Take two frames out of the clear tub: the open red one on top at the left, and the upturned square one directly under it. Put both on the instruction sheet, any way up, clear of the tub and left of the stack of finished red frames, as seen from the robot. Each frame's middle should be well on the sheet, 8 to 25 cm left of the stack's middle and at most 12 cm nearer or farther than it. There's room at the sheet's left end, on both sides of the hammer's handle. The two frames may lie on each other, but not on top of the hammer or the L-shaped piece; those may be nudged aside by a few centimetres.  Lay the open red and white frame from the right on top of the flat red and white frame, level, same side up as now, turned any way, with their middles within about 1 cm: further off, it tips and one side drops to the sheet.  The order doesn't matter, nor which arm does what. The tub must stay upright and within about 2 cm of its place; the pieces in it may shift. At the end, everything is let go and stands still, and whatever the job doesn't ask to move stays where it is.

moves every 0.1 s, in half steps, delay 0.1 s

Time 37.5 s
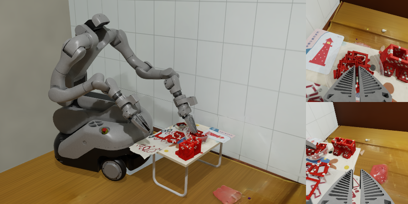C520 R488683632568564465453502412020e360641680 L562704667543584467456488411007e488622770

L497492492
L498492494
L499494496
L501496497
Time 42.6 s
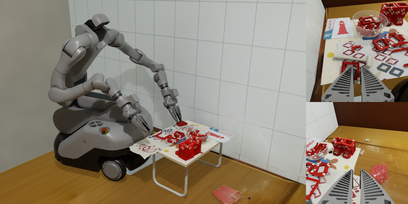C520 R488683632568564465453502412020e360641680 L541707722542579456425502433020e468605831

L450440545491480493500
L436440560488474491500
L424456561489476493500e403456555
L418468556492478496500e391482546
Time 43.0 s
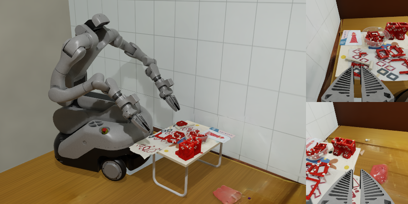C520 R488683632568564465453502412020e360641680 L538690731557571457438503422020e457595841

L425488545494482502500
L443492531494488502500
L472494516496494499500
L485502505
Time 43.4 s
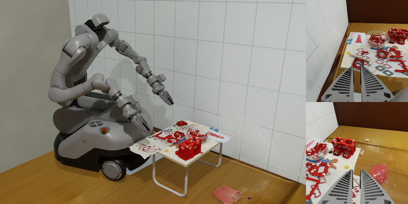C520 R488683632568564465453502412020e360641680 L528685739563568461447501415020e441593847

L496500499
L499496498
L499496498
L501496497
L501496497
L499496498
hold
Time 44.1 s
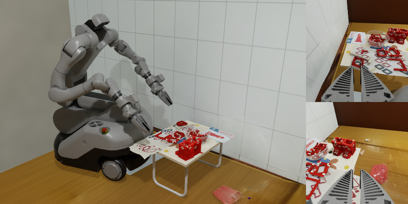C520 R488683632568564465453502412020e360641680 L527685739563567461447500415020e439593847

hold
hold
hold
hold
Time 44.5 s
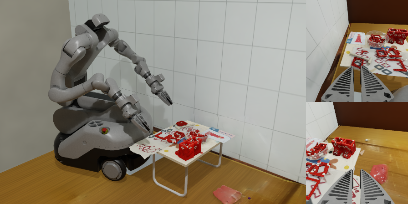C520 R488683632568564465453502412020e360641680 L527685739563567461447500415020e439593847

hold
hold
hold
hold
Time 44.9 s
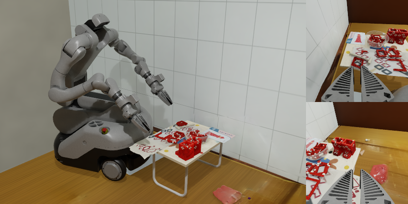C520 R488683632568564465453502412020e360641680 L527685739563567461447500415020e439593847

hold
hold
hold
hold
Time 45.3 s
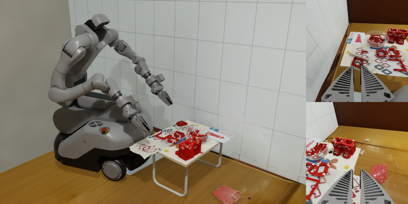C520 R488683632568564465453502412020e360641680 L527685739563567461447500415020e439593847

done
